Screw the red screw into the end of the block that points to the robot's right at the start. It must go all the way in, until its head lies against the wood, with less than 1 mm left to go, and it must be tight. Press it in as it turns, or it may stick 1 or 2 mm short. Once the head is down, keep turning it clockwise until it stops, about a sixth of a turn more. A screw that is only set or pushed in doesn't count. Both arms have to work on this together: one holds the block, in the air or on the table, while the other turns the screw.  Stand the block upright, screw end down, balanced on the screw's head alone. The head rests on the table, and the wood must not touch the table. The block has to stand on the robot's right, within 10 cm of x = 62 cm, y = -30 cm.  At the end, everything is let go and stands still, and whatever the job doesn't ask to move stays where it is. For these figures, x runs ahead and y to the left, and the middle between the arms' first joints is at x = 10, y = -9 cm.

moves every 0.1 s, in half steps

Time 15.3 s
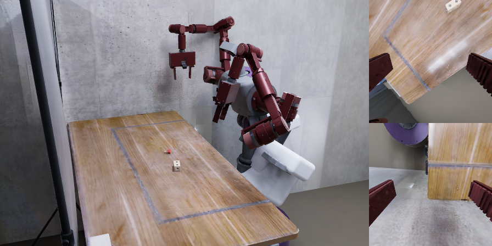C520 R496627812502600500407501464092e556552876 L537625607471595491536520591092e583614553

R494498498e496496494
R478496490505496504500e484484481 L501504496
R460490476509492505500e470470461 L501504496
R443488464512488507500e453456442
R428490447515484510500e437452423
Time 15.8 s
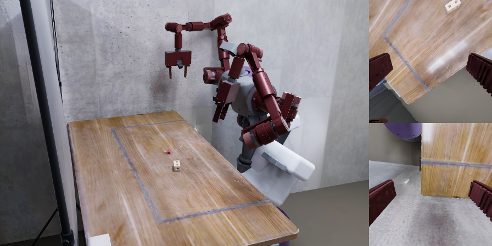C520 R487624806497600506409500458092e548546866 L537625607471595491536519591092e583614553

R414494427517478511500e421450404
R407504405518472509500e404456387
R406522381517468506500e390468371
R413542356516462504500e380484359
R423564334515458501500e375504350
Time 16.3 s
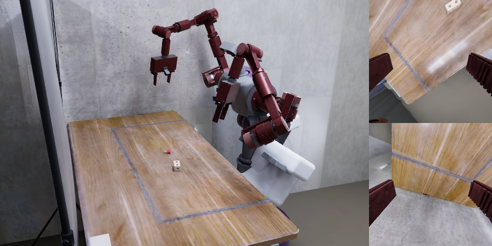C520 R463629775486597519425502433092e523538835 L537625607471595491536520591092e583614553

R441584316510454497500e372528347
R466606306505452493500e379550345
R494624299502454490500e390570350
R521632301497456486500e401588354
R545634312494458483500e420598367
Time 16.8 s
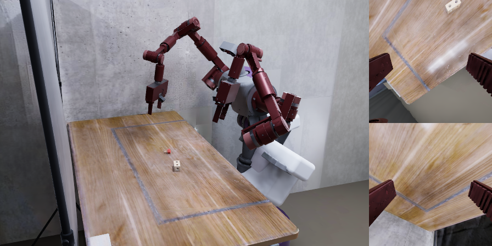C520 R459657723486598513460506409092e494554796 L537625607471595491536520591092e583614553

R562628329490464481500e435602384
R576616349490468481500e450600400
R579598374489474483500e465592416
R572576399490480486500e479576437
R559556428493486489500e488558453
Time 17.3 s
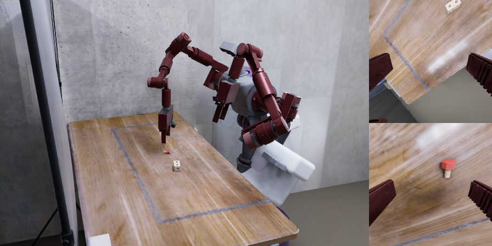C520 R476681690497600503484502401092e484575773 L537625607471595491536520591092e583614553

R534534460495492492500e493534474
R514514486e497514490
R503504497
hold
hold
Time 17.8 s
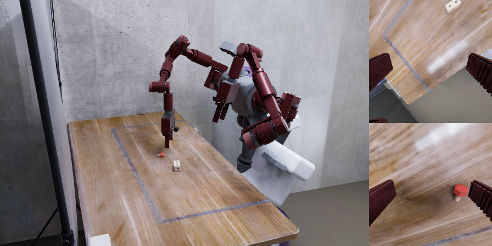C520 R480685685500600501487501401092e483579770 L537625607471595491536520591092e583614553

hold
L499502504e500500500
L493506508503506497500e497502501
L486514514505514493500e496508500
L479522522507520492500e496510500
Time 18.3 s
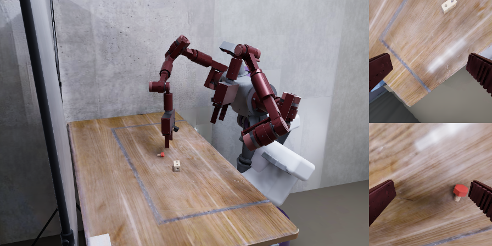C520 R480685685500600500487500401092e483579770 L535627609473596495543517589092e583615553

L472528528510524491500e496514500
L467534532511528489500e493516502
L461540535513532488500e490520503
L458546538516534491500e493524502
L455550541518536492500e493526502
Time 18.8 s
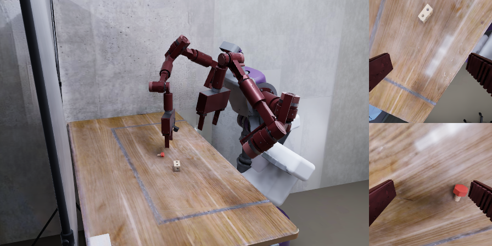C520 R480685685500600500487500401092e483579770 L525637619483598514569502572092e581620553

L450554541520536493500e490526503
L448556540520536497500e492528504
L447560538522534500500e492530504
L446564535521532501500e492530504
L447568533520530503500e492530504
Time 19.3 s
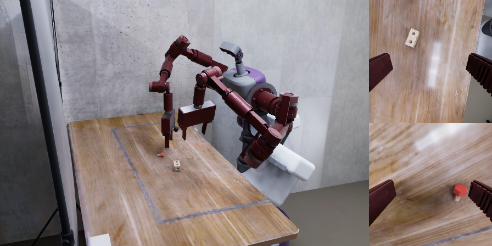C520 R480685685500600500487500401092e483579770 L510653629492593536589491544092e579627554

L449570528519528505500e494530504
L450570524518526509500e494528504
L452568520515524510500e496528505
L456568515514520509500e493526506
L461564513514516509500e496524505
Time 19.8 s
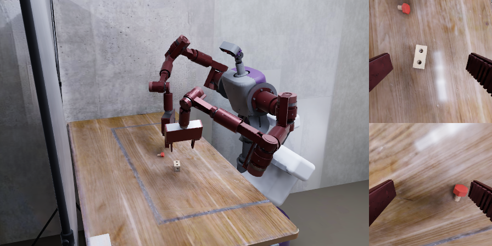C520 R480685685500600500487500401092e483579770 L497671634494586551598495521092e577634556

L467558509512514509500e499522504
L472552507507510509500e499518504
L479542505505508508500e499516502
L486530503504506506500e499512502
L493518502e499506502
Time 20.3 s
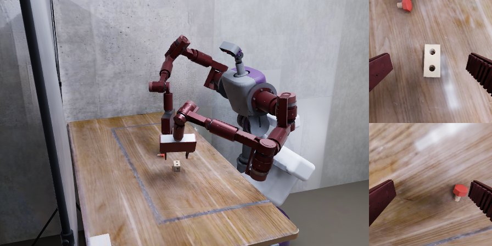C520 R480685685500600500487500401092e483580770 L491682636493582557599501512092e577639556

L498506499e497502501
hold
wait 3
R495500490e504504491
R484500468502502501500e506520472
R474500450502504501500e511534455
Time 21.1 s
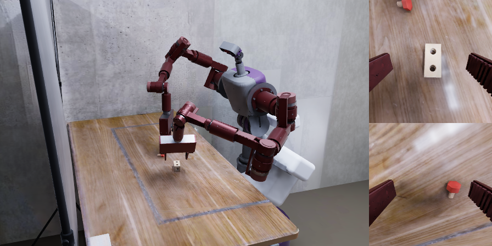C520 R477685680500600500486500401092e484582766 L491683636492582557599501512092e577639556

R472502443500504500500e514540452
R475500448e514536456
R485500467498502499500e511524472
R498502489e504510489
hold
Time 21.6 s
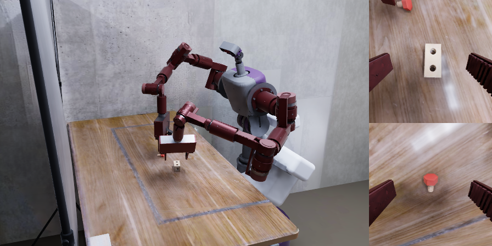C520 R473685671500600500484500401092e486589758 L490683636492582557599501512092e577639556

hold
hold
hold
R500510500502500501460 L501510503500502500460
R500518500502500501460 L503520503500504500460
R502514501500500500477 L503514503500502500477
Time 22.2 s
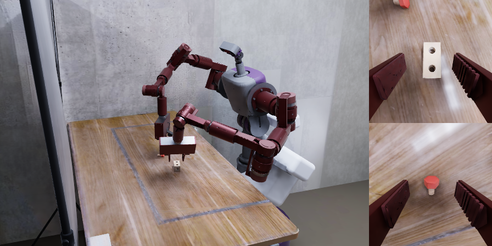C520 R473687671500600500485500401054e486590758 L491685636493582557599501511055e577640557

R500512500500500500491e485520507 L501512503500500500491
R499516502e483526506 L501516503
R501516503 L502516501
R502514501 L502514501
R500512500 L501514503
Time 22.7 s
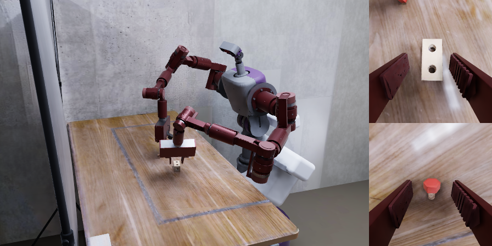C520 R473690671500600501485501401048e484593758 L491688636493582557599501511049e577641557

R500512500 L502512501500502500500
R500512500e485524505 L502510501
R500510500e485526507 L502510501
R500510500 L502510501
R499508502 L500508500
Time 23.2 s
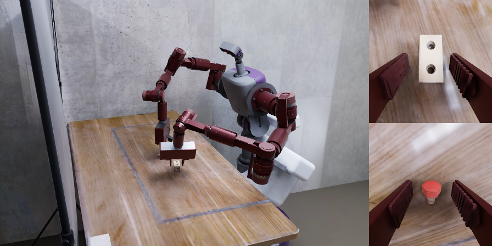C520 R473693671500600501485501401048e482598759 L491691637494582557600501510049e578643557

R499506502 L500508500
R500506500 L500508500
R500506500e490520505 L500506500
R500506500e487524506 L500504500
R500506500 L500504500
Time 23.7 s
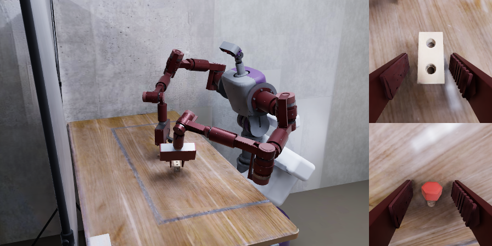C520 R473695671500600500485500401048e480601759 L491693637494582557600501510049e578643557

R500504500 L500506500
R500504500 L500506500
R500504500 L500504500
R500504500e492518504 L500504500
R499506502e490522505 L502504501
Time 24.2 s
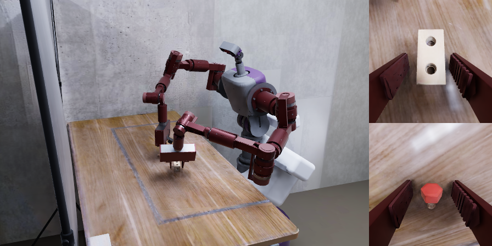C520 R473696671500600500485500401048e479603760 L491694637494582557600501510049e578644557

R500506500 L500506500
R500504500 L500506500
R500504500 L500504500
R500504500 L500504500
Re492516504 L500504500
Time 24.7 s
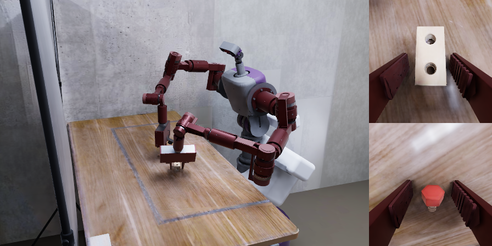C520 R473697672500600501485501401048e479605760 L491695637494582557600501510049e578644557

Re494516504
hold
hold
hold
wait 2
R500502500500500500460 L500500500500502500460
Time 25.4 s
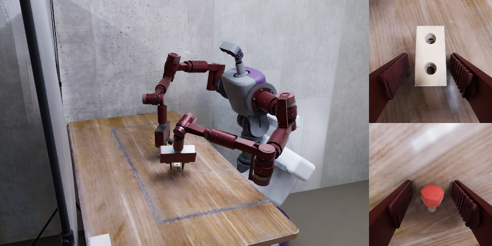C520 R473697671500600500485500401037e478607760 L491696637494582557600501509039e578644557

R500502500500500500460 L500500500500502500460
R500500500500500500474 L501500498500500500472
R500500500500500500476 L500500500500500500472
R500500500500500500476 L500500500500500500472
R500500500500500500476
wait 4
R503488503500494500490 L497490507502504501490
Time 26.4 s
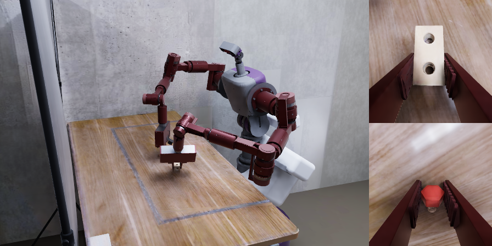C520 R473697672500600501486501401025e478606761 L491696637494582558600501509029e577644557

R506478507500490500490 L494482515504508500490
R512464513500484500490 L491470529505514498490
R516452519500478500490 L487458540507518498490
R509470510500462500490 L491474524504510500490
R501492503500448500490e493512506 L498494506
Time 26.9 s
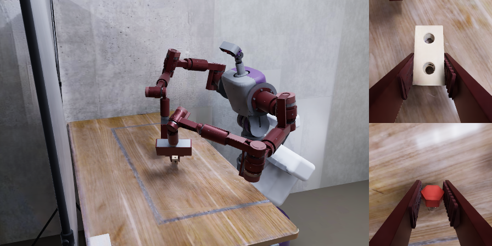C520 R476689674500600501512501401025e477602764 L489689644501579561600500498029e570643561

R500500500500434500490e492518504
R500500500500424500490
R500500500500434500490
R500500500500444500490
R513472511500456500490 L491476524504510500490
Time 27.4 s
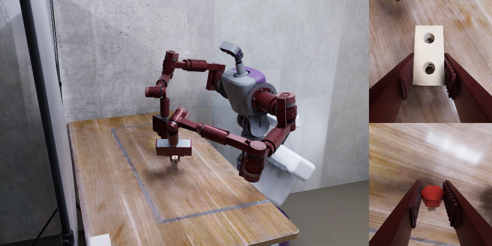C520 R476688675499600501567501426025e476603765 L489688644503579562600499497029e569642562

R523444524500468500490 L482454547508520501490
R526434527500470500490 L480446559511522500490
R527436530500472500490 L479446561511522500490
R527436530500472500490e493474529 L479446561511522500490
R527434530500470500490e494476528 L479444561509524499490
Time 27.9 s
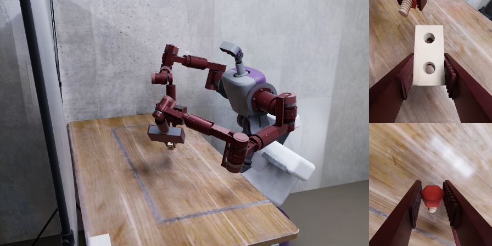C520 R484672683500600501585501448025e474595772 L484675659516572567597500476029e554638572

R522446526498474499490 L482452553507520498490
R519456522498480499490 L487462546507516498490
R515466516500486500490 L492474533506512500490
R511476511500490500490 L493480523504508501490
R506488507500494500490 L495488513
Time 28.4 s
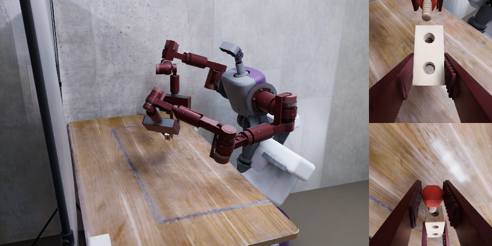C520 R488662687499600500592501462025e474591776 L481666668524569568594501465029e544634582

R503494503 L497494507
R502496501 L499498504
Re496512499
Re496512499
hold
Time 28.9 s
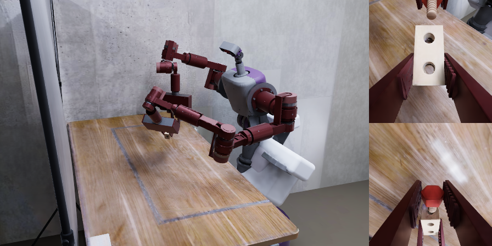C520 R489661687500600500593500463025e473591776 L481666669524569568594502465029e543634583

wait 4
R499502497
R498504495
R498504495
R498504495
R500504496
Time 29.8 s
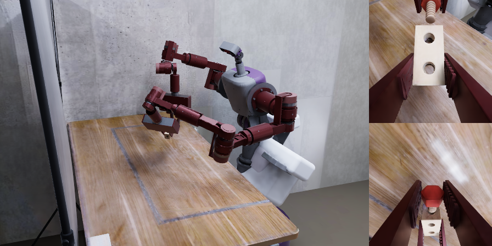C520 R488662687500600500593500462025e473592775 L481666669524569568594502465029e543634583

R499502497e496516494
R497502497e496518494
R500504496
R500502496
R500502496
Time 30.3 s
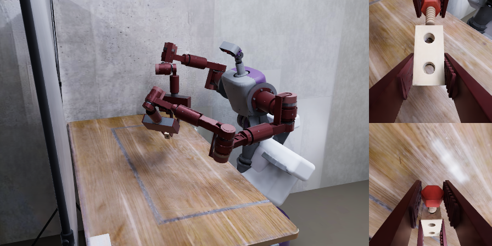C520 R488662686500600500593500462025e473594774 L481666669524569568594502465029e543634583

R498502495
hold
R499502497
R499502497e498516495
R500502496e496518492
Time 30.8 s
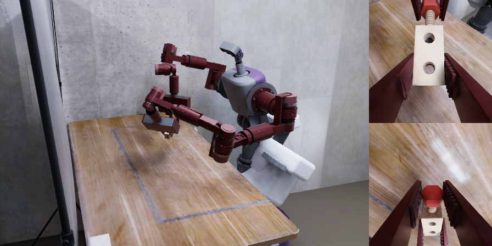C520 R487663685500600500593500462025e473596773 L481666669524569568594502465029e543634583

R500502496
R500500496
hold
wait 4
R501500498
R500502496
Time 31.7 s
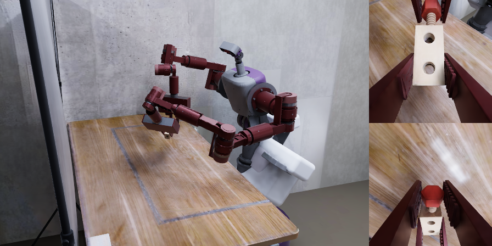C520 R487663684500600500593500462025e473597772 L481666669524569568594502465029e543634583

R498504495
R499506497
R500506500
R500504500
R501504498e497516497
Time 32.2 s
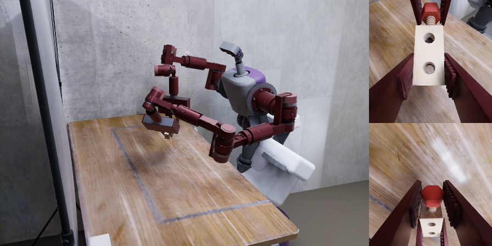C520 R487664683500600500593500463025e473598772 L481666669525569568594501465029e543634583

R500502496e498516493
R498500493
R498500495
R500500496
R498502495
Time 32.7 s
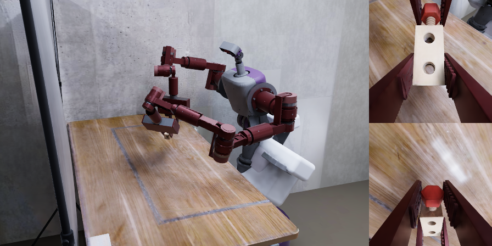C520 R487664682500600501592500462025e473599771 L481666668524569568594501465029e543634583

R498502495
R498500495
R498500495
R500500494
R500502496e501514492
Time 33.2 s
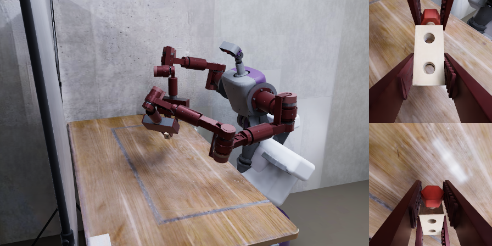C520 R486664681500600500593500462025e474600770 L481666669524569568594501465029e543634583

R500502496e500514494
R500500496
R500500496
R498502495
R498502495
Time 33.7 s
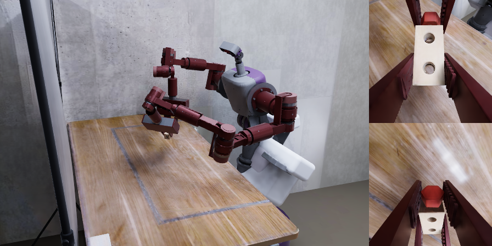C520 R486665680500600501593500462025e474601768 L481666669524569568594501465029e543634583

hold
hold
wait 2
R500500500500500500522
R500500500500500500522
R500500500500500500512
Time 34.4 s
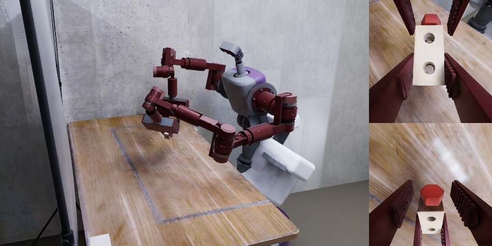C520 R486665680500600500593500462046e474601769 L481666669524569568594501465029e543634583

hold
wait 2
R501492498495496502500 L500496500508500496490
R501486498489492507500 L503492499513500494490
R499478497483488511500 L503488499517500494490
R497474497480484514500 L503486499522500491490
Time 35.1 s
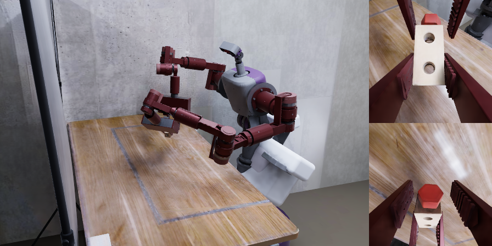C520 R486662679495599491595502469046e472600773 L481663669527560575594502465029e544637583

R496480499486488510500 L502492501515498493490
R501478498483488511500 L502490501518498492490
R500470494477484515500 L503484499525498490490
R498466495475482516500 L504484501528498489490
R497466497475480516500 L504484501528498489490
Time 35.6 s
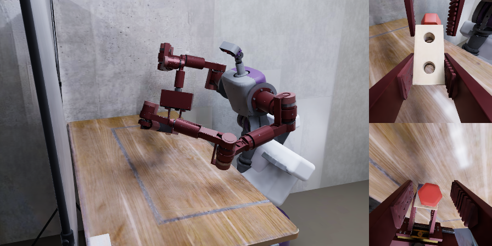C520 R486655677485594470598510483046e467597785 L482659669530540587594501467029e545644583

R499468497475480516500 L504482501526498488490
R498466495475482514500 L503482503526498488490
R501468496477482515500 L505482504528498489490
R499466497475482516500 L506482502528498489490
R499474497481486512500 L504486501521500491490
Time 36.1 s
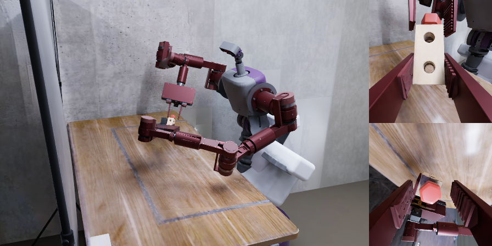C520 R486646676480582446598522497046e464596798 L483654670532514594595500468029e547653584

R498482499486490508500 L503490503515500495490
R498490499492494505500e500488522 L501494503507500498490e503526510
Re504484508 Le501518509
hold
hold
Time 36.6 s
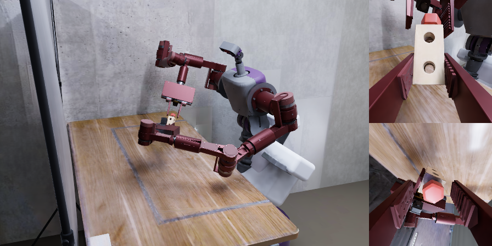C520 R485644675479578441597526499046e463596802 L483652670532509594595500468029e547657586

hold
R501496503499500502487
R503492503499498504487
R501494503499498502462
R499500502500500500465
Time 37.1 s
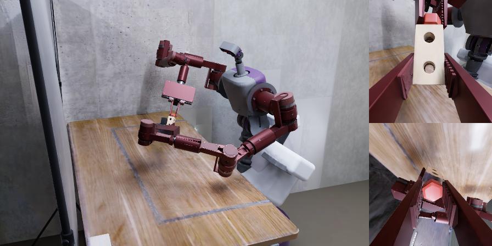C520 R486643676479577440596526500023e463595803 L483653670532509594595500468029e547657586

R500500500500500500478
R498500499500500500478
R500500500500500500478
R501502498
R499504497
R499504497e506484502
R499502497e507480503
R499502497
R500504496
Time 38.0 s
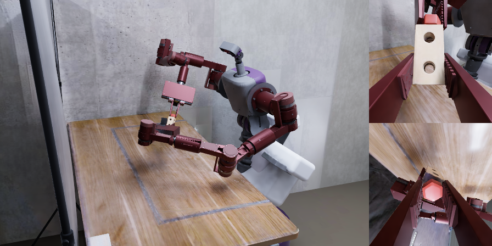C520 R486644676479577440596526500023e464593803 L483653670532509594595500468029e547657586

R499504497
R499504497
R499502497
Re506486502
Re506484502
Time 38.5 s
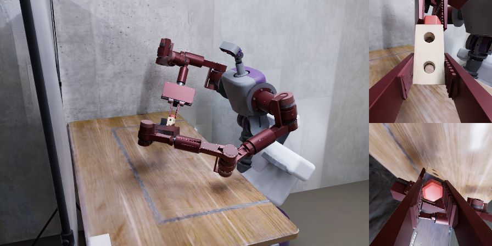C520 R485644675479577440596526500023e464592803 L483653670532509594595500468029e547657586

hold
hold
hold
R501502498499504497490
R499504497498508495490
R499504497498508493490
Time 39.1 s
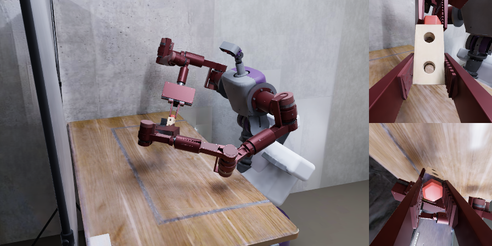C520 R485645675479578441597524497023e465591803 L483653669532509594595500468029e547657586

R500504496498508493490
R500504496496508494490
R499502497490532475490e503490503
R498502499486556456490e504490501
R500498500485558456490
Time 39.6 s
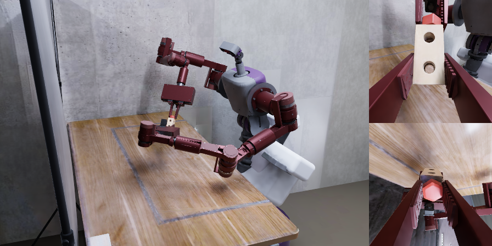C520 R485645675479578441594499465023e465591803 L483654669532510594595499468029e547657586

R500500500483558455490
R498500499483558455490
R500500500485556456490
R500500500485558456490
R499500497483558455490
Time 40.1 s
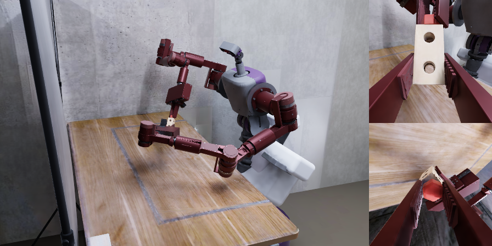C520 R486645675479577440556460428023e464592802 L483654669531510594595499468029e547657586

R501500498483556455490
R500502500485558454490e502496501
R498500499485558454490e503494499
R500500500485558456490
R500502500485558456490
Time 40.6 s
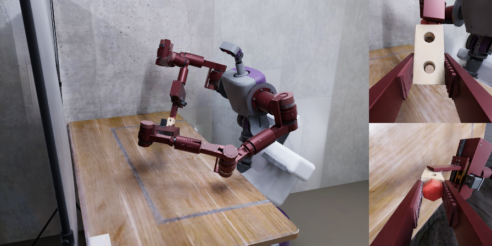C520 R485645674479577440480437425023e464594802 L483654669532509594595499468029e547657586

R500500500483558455490
R500500500483558455490
R500502500485558456490
R501502498485558454490
R500500500483558453490
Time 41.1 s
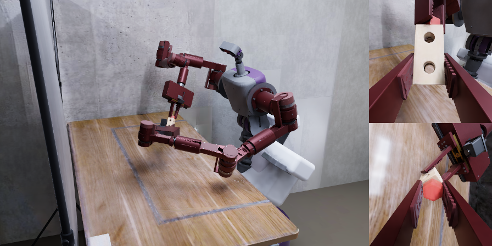C520 R485645674478577440425448460022e463596801 L483654669532509594595499468029e547657586

R500500500483558455490
R500502500485556456490e501498503
R500502500485558454490e501496503
R500500500483558453490
R500500500500500500490
